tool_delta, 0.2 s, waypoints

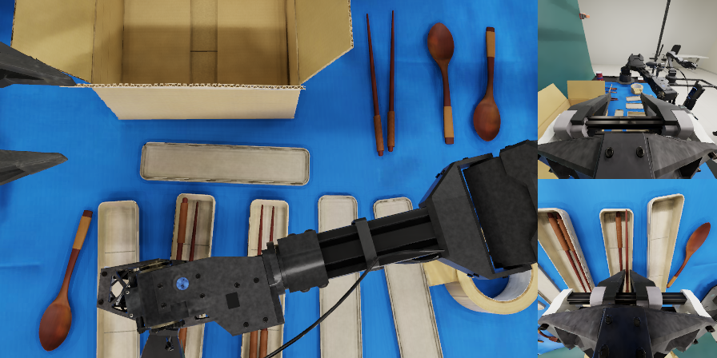R -105 641 -3, -11 99 1, -99 -11 7, 5. L -166 383 134, 100 1 -2, -2 -3 -100, 61. Camera 681, 2 98 21, 100 -2 0

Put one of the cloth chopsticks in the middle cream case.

R499493517504499500515 L500500500500500500500
